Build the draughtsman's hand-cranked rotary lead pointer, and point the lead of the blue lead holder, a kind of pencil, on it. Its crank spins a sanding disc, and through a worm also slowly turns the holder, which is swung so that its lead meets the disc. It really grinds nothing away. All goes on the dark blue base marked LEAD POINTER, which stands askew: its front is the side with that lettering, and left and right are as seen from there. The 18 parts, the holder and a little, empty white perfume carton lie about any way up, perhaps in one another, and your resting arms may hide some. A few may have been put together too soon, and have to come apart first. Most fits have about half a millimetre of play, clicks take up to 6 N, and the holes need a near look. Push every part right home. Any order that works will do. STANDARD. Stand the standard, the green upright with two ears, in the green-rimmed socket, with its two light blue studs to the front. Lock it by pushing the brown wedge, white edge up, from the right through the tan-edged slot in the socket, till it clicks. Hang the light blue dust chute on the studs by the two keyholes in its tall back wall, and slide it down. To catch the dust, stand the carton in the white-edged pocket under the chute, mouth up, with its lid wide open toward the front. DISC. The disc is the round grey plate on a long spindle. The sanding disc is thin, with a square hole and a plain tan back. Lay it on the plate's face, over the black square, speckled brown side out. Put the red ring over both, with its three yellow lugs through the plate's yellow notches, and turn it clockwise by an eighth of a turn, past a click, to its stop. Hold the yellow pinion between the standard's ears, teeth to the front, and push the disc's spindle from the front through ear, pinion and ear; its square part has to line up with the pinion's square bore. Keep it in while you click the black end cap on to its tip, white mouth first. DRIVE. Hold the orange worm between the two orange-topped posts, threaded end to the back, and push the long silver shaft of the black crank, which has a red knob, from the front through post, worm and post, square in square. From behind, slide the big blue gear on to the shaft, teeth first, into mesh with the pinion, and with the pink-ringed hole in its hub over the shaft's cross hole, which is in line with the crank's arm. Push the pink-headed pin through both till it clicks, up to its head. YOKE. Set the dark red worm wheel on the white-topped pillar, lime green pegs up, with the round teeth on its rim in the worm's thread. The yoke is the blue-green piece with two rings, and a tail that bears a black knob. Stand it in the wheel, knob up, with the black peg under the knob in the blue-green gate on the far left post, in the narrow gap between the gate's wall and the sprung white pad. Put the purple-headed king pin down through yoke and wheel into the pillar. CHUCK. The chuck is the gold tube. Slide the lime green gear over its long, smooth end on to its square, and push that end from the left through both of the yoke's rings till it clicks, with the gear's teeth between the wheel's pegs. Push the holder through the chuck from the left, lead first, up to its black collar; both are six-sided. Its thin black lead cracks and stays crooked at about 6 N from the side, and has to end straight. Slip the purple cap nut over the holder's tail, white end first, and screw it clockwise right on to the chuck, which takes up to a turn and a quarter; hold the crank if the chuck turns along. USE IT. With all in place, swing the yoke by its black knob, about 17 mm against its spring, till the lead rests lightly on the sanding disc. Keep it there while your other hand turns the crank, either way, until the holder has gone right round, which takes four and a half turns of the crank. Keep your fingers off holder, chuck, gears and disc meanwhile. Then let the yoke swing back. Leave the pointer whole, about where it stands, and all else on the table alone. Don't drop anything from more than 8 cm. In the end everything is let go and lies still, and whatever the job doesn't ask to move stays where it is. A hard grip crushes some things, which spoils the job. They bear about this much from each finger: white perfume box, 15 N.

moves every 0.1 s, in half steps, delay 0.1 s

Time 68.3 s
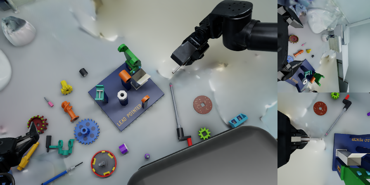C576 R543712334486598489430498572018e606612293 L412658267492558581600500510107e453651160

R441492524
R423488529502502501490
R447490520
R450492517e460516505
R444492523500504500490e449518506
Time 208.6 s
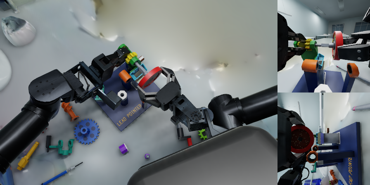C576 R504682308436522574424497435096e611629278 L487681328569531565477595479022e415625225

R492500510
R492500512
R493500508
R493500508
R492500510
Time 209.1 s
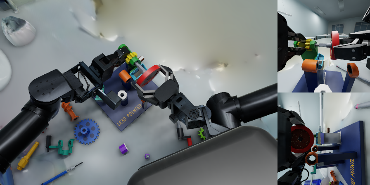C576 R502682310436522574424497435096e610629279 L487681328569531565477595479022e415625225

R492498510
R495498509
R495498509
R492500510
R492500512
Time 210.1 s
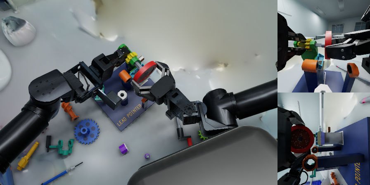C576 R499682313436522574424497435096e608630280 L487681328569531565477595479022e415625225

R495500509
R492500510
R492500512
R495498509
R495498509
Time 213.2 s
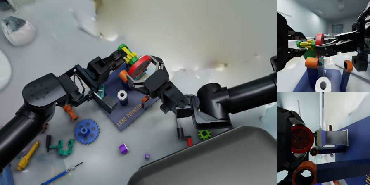C576 R495682318436522574424497435096e604630282 L484680324569531565476595479030e412623221

L487494494
L489494494
L489494494
L489494494
L492496497
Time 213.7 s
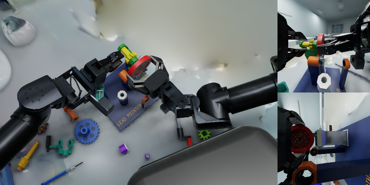C576 R495682319436522574424497435096e604630282 L482679322569531565476595479030e411623219

L496496499
L497496501
L496498501
L495500502
L495500502
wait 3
R499498502
R497496503
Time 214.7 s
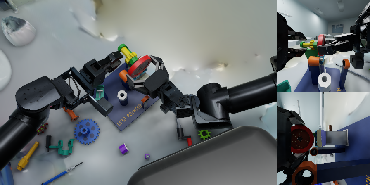C576 R495682319436522574424497435096e604630282 L481678322569531565477595479030e410622219

R499496504
R501498504
hold
R501502498
R499502497
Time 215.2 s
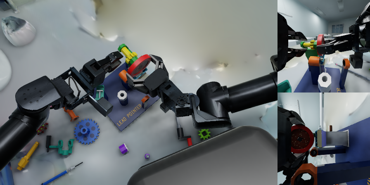C576 R495682319436522574424498435096e604630282 L481678322569531565477595479030e410622219

R498500495
R498498495
R498498495
R499496496
R499496496
R501498498498500499490
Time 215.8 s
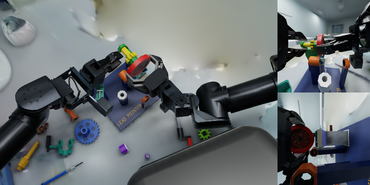C576 R494681319436522574424498435096e604630282 L481678322569531565477595479030e410622219

hold
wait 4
R497500501
R495502502
R492502506
R491500508
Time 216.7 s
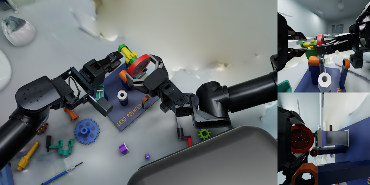C576 R494681319436523574424497435096e604630282 L481678322569531565477595479030e410622219

R492500510
R492500510
R494500506
R494498504
R497498503
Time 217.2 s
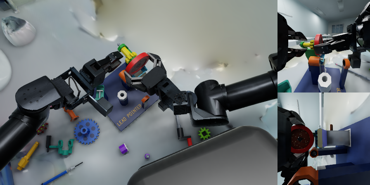C576 R493681321436523574424497435096e603630283 L481678322569531565477595479030e410622219

R497500503
R497500503
R497498503
R497498503
R497500503
R497500503
R497498503
R497498503 L496496501498494495517
R497500503 L493492502494488492517
R497500503 L489488501491478489511
R497498503 L487484500488472485500
R497498503 L487484495485472482500
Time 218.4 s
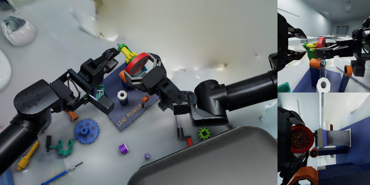C576 R493681321436523574424497435096e603630283 L478676323563530572486595472046e409623215

R497500503 L489482496486472480500
R497500503 L488482498487472481500
R497498503 L488484498487472483500
R497498503 L488486498487472483500
R497500503 L491484497487472483500
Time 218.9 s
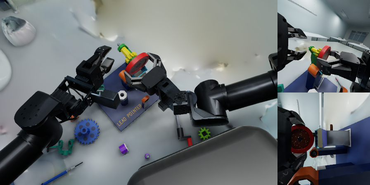C576 R493681321436523574424497435096e603630283 L473672324546531583511591460046e408625208

R497500503 L489488496485472482500
R497498503 L488490498487472481500
R497498503 L487494500487472481500
R497500503 L492496499487472481500
R497500503 L493494502487472481500
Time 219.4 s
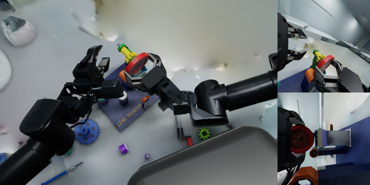C576 R493681321436523574424497435096e603630283 L468671324527536589537582455046e410629205

R497498503 L494498500487472483500
R497498503 L491500501487472483500
R497500503 L491502501487472481500
R497500503 L490502503487472481500
R497498503 L490504503487472481500
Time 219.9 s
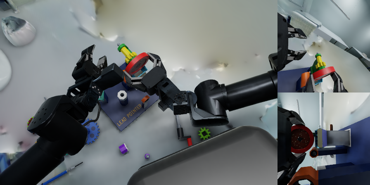C576 R493681321436523574424497435096e603630283 L463673324508546588562567460046e417636206

R497498503 L490506503489470482500e549542506
R497500503 L489508502487470481500e553542505
R497500503 L492514499486472478500
R497498503 L487514502487470481500
R497498503 L485518501487470481500
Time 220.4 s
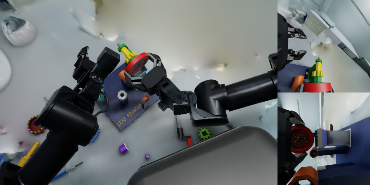C576 R493681321436523574424497435096e603630283 L459675324494555583580553471046e427644209

R497500503 L487518502487470481500
R497500503 L484522503486470480500
R497498503 L489522502486470480500
R497498503 L484524503487470481500
R497500503 L487528502487470481500
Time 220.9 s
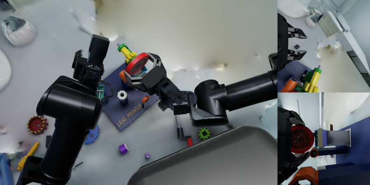C576 R493681321436523574424497435096e603630283 L454681325482567572592537489046e443650214

R497500503 L485532501486470480500
R497498503 L489532502486470480500
R497498503 L487534502486468480500
R497500503 L487534502486470480500e535492533
R497500503 L487538502486470480500e504486533
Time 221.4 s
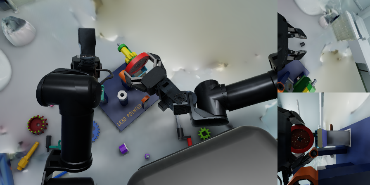C576 R493681321436523574424497435096e603630283 L451690325476580555597520514046e457651222

R497498503 L475538504487468483500
R497498503 L477542505487470481500
R497500503 L482544504487470481500
R497500503 L482546504487470483500
R497498503 L484548503485470482500
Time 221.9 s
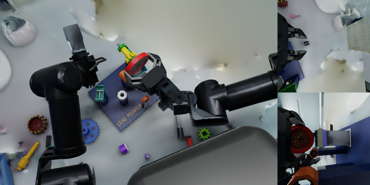C576 R493681321436523574424497435096e603630283 L445701325476588540593508537046e456648228

R497498503 L486542504487474483500
R497500503 L488534504490478486500
R497500503 L490526505493482489500
R497498503 L497514503496490494500
R497498503 L499510504496492494500
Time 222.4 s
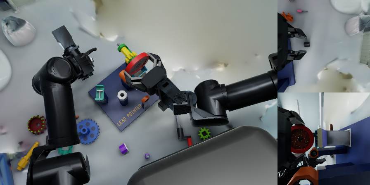C576 R493681321436523574424497435096e603630283 L441711325480594526583502555046e452643235

R497500503 L501512504496492494500e479484512
R497500503 L499512504496492494500e477484511
R497498503 L489512501496494501500
R497498503 L495510502496494499500
L499508502497496497500
